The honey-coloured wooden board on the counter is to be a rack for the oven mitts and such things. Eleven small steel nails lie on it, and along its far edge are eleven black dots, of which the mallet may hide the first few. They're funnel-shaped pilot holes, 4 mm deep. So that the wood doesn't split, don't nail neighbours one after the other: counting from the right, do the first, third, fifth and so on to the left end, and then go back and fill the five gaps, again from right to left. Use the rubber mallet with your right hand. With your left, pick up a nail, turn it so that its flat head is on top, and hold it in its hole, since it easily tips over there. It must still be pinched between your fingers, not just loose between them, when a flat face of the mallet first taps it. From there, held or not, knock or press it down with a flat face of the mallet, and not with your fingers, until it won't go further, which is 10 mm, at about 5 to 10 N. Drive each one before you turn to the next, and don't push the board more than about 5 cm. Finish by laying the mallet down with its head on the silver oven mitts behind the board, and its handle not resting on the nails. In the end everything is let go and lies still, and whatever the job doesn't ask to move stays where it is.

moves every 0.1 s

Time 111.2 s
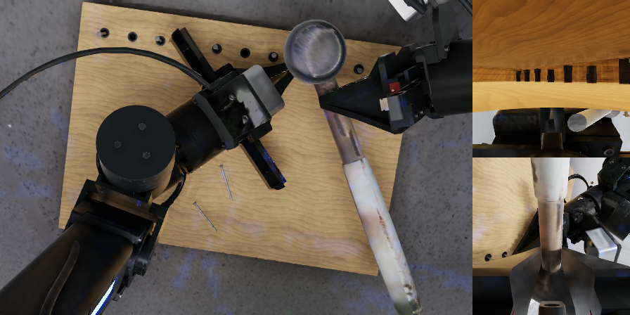C598 R512655245413547483455412486020 L507672254577538551445500583001

R499505501
R499503501 L500502500
R499503501
R499503501
R499503501
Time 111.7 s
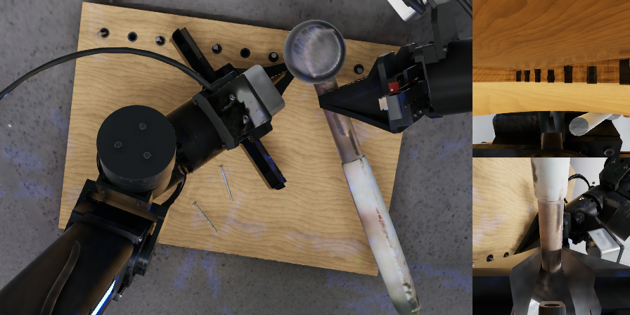C598 R512656245413547483455412486020 L507672254577538551445500583001

R499502501
hold
hold
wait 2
R500504499
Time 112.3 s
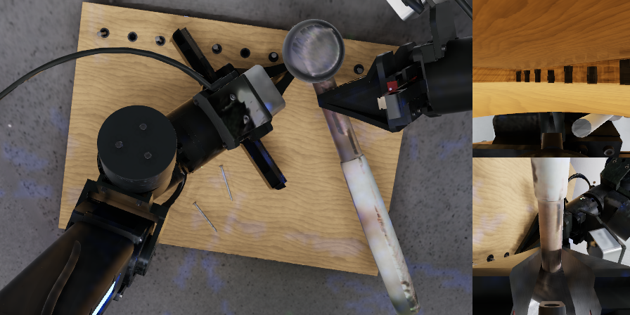C598 R512656246413547483455412485020 L507672254577538551445500583001

R501507498
R502507498
R503508497
R503509497
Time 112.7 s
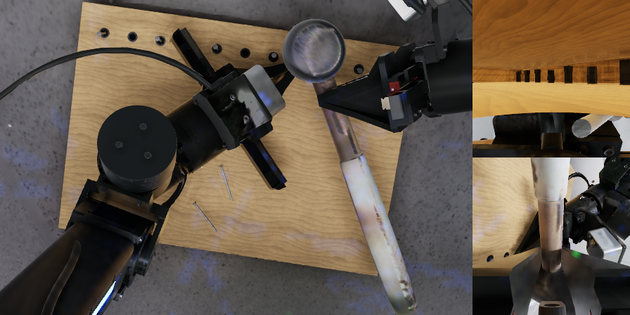C598 R512657246412544484458411485020 L507672254577538551445500583001

R503509497
R503509497499499497490
R503510498499499497490
R503510498499499496490 L499500500499500500514
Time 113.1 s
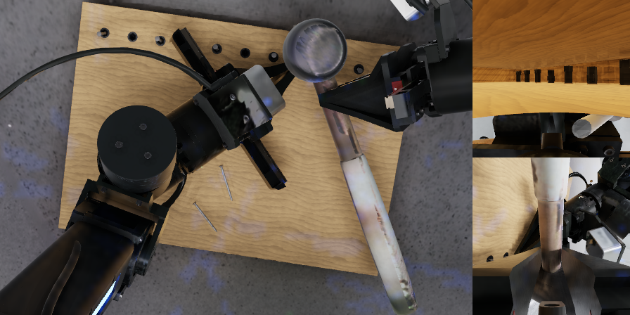C598 R512657246411542484459410486020 L507673254577538551444500583002

R503511498500499495490 L499500499499500500509
R503512498500499495490 L498500498500500500505
R504513498500499495490 L496497499
R504514498499499495490 L491493496
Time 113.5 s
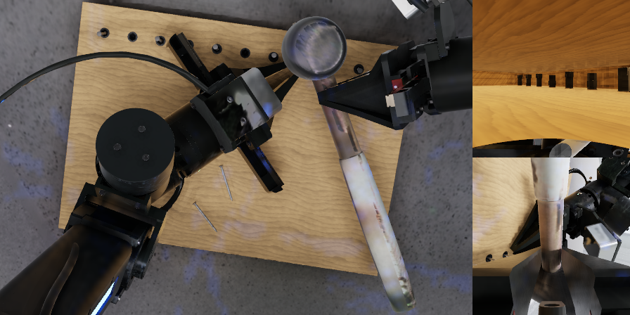C598 R511657246410541484461409486020 L506674252576540551444502583009

R504514497499499494490 L487491493
R505515496499499493490 L485486491
R505515496499499493490 L483483490503502499500
R505515496499499493490 L484484491503502499500
